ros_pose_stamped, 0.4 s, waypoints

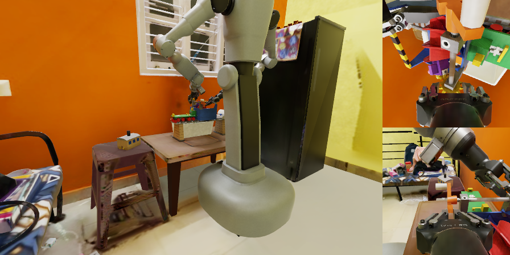R 283 51 280, 3 91 -42, 100 -4 -1, 12. L 444 61 290, 68 -36 -64, 3 88 -47, 54. Camera -814 885 450, 81 -53 -25, -54 -84 1
right_pose: {position: {x: 0.2829, y: 0.0512, z: 0.2802}, orientation: {x: -0.609, y: -0.581, z: -0.385, w: 0.379}}
right_gripper: {position: 0.0120}
left_pose: {position: {x: 0.4442, y: 0.0607, z: 0.2896}, orientation: {x: -0.074, y: 0.902, z: -0.229, w: 0.359}}
left_gripper: {position: 0.0540}

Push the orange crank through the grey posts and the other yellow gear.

right_pose: {position: {x: 0.2936, y: 0.0512, z: 0.2799}, orientation: {x: -0.612, y: -0.578, z: -0.388, w: 0.375}}
right_gripper: {position: 0.0000}
left_pose: {position: {x: 0.4440, y: 0.0604, z: 0.2896}, orientation: {x: -0.074, y: 0.902, z: -0.229, w: 0.359}}
left_gripper: {position: 0.0128}
